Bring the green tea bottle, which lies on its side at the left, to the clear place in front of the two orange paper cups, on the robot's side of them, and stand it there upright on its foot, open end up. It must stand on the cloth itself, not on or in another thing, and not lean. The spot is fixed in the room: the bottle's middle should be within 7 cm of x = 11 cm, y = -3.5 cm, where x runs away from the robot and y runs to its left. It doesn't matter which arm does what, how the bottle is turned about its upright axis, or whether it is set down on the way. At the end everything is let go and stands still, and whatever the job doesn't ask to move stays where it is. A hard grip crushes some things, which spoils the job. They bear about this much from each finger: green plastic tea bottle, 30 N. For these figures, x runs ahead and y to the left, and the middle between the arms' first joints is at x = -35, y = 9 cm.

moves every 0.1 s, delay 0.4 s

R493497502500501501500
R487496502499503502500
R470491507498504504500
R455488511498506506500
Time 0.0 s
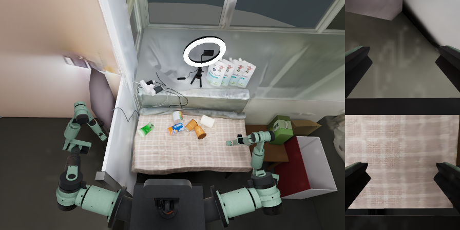C559 R613818377501596528600500497077e631800316 L388787379500600499569499427077e353765353

R448488513498507507500e466493529
R445490513498506508500e466492524
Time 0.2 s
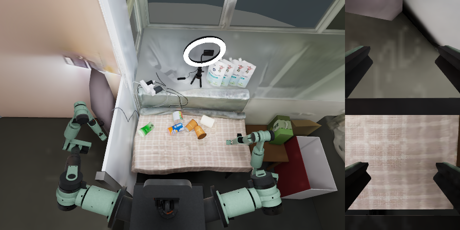C559 R611816379500596528600501496077e628799319 L388787379500600499569499427076e353765354

R445493513498506508500
R444495512497507508500
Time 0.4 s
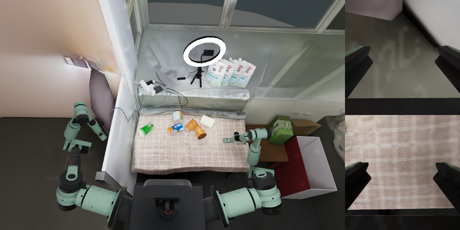C559 R601813381497596528599506492077e622798325 L388787379500600499569499427076e353765354

R443497511497506507500
R443498511497507507500
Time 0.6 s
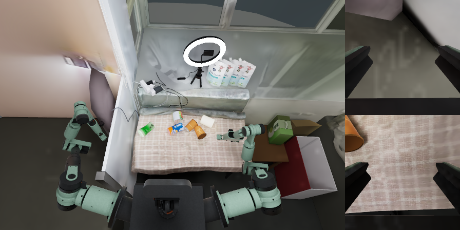C559 R589810385492596527598512487077e614797330 L388787379500600499569499427076e353765353

R443499511497507507500
R443500511497506507500
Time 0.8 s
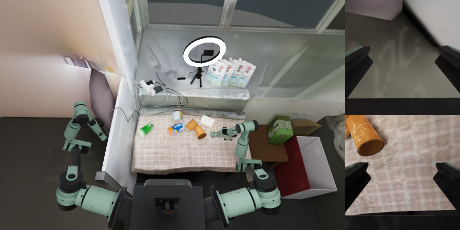C559 R577809388487596526597518481077e605796334 L388787379500600499569499427076e353765353

R443501510496506508500
R443502510496507508500e469492500
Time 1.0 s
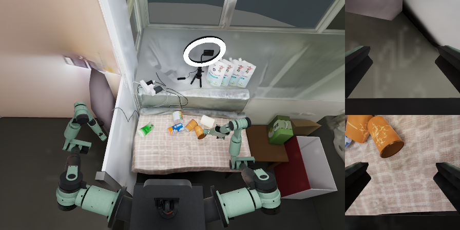C559 R564808391484595526594523476077e595794335 L388787379500600499569499427076e353765353

R443504510496507507500e473491501
R445505511496506506500
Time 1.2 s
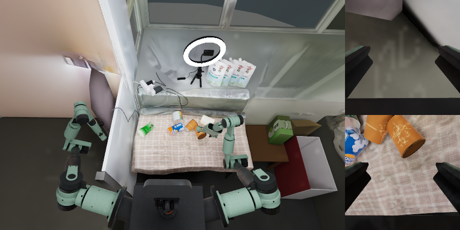C559 R551807394479594526592528471077e586793336 L388787379500600499569499427076e353765353

R444506511495506507500
R444507510495506507500
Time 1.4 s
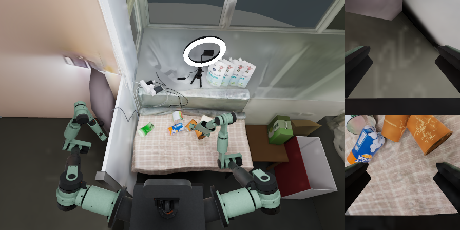C559 R539807397475594525588533465077e579791336 L388787379500600499569499427076e353765353

R444508510495506507500e482488503
R444509511495506507500e487488507
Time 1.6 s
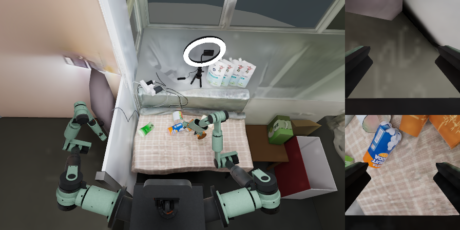C559 R523808401470592524583538460077e570788336 L388787379500600499569499427076e353765353

R446510512496505506500
R445511511495505506500
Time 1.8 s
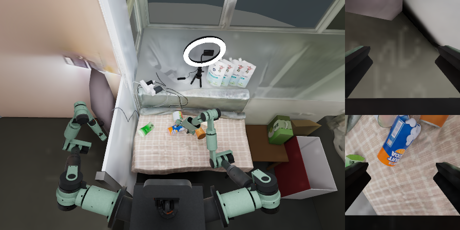C559 R514809403467592523580540456077e566786336 L388787379500600499569499427076e353765353

R446513510495505506500
R448514511495505505500e490482512
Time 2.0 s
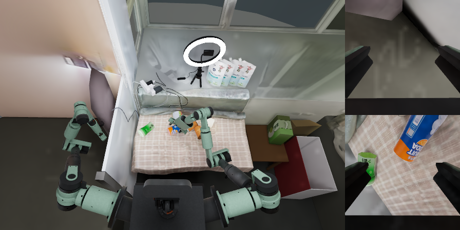C559 R501810407462590522575544450077e562783337 L388787379500600499569499427076e353765353

R457514509495504504500e496483515
R468513509497503503500
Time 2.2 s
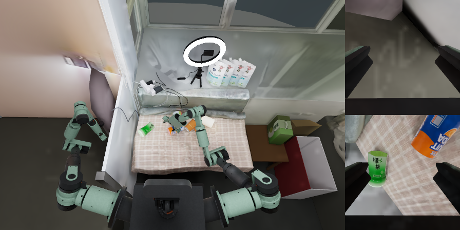C559 R489812410459589521571546447077e557780337 L388787379500600499569499427076e353765353

R480511505497503502500
R489508501
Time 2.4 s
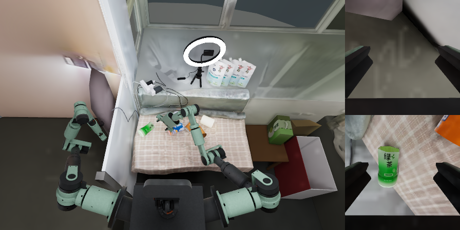C559 R476814412455587519566547442077e554776339 L388787379500600499569499427076e353765353

R496506499
R500504497e505502503
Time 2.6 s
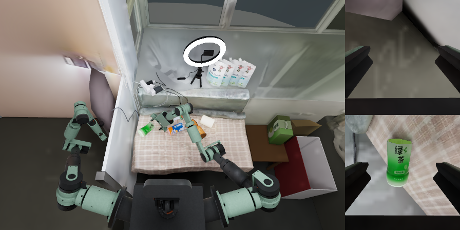C559 R470816416454586520564548440077e553772342 L388787379500600499569499427076e353765353

R502504497e506503503
R502505498
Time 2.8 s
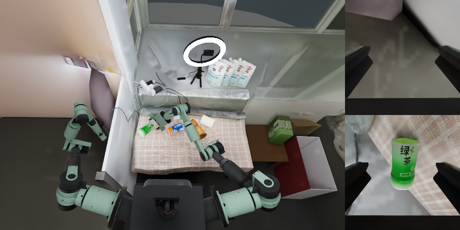C559 R467817416453586519563548439077e552771342 L388787379500600499569499427076e353765353

R502505498
R502505498
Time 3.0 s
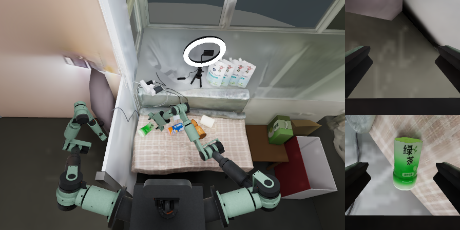C559 R465817415452586519562548439077e552770343 L388787379500600499569499427076e353765353

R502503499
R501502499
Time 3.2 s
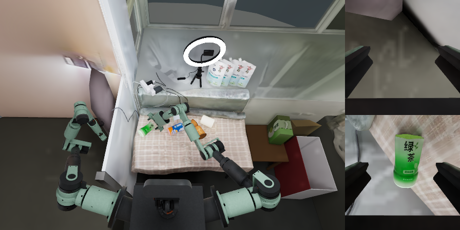C559 R465817416452586519563549439077e552770343 L388787379500600499569499427076e353765353

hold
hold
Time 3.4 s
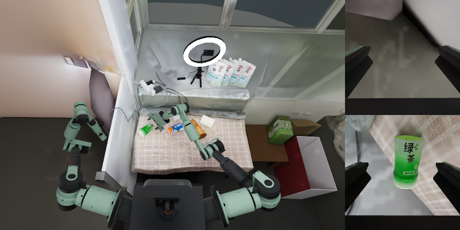C559 R465817416452586519563548439077e552770343 L388787379500600499569499427076e353765353

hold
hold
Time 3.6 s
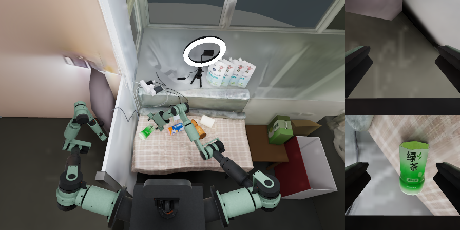C559 R465817415453586519563548439077e552770343 L388787379500600499569499427076e353765353

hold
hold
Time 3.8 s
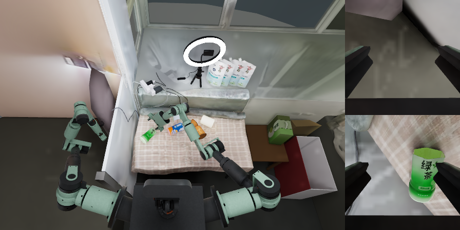C559 R465817415453586519563548439077e552770343 L388787379500600499569499427076e353765353

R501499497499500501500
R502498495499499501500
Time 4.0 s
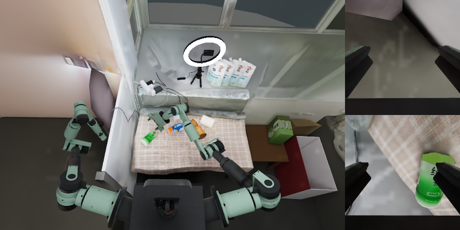C559 R465817415453586519563548439077e552770343 L388787379500600499569499427076e353765353

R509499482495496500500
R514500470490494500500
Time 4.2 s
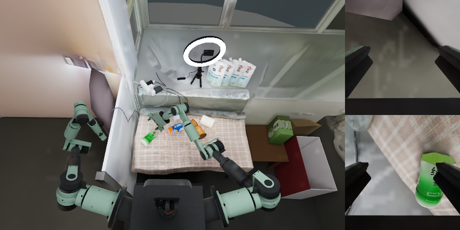C559 R466818415452586518563548438077e552770343 L388787379500600499569499427076e353765353

R514504471491495501500e515508504
R512508476493496501500e516510503
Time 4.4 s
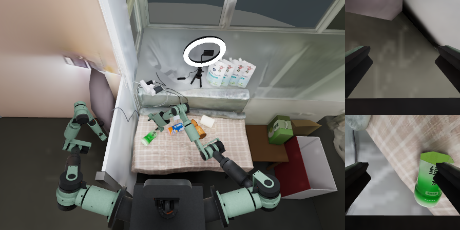C559 R467818413452586515564546438077e553771343 L388787379500600499569499427076e353765353

R509509485495497500500
R504507492497499500500
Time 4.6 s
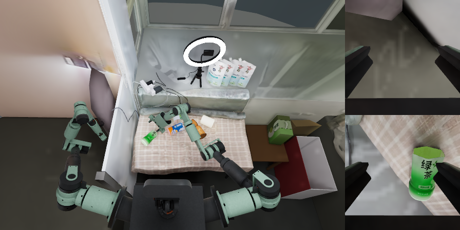C559 R469818407452587509566543438077e555772343 L388787379500600499569499427076e353765353

R501504497
hold
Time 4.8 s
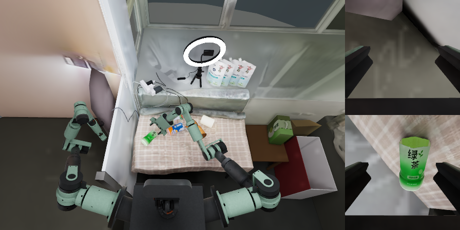C559 R471819402450587502567540437077e557774344 L388787379500600499569499427076e353765353

hold
hold
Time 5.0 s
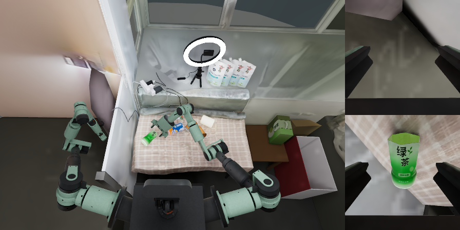C559 R472820400450587500567539437077e558775343 L388787379500600499569499427076e353765353

hold
R497505500
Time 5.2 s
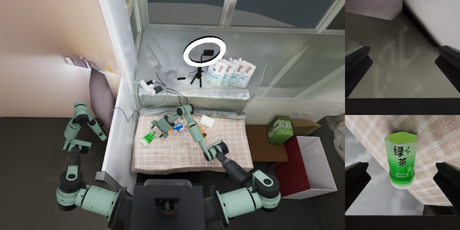C559 R472821400450587500568538437077e558775343 L388787379500600499569499427076e353765353

R494510501500499500500
R489519501
R484527502500499500500
R484527501
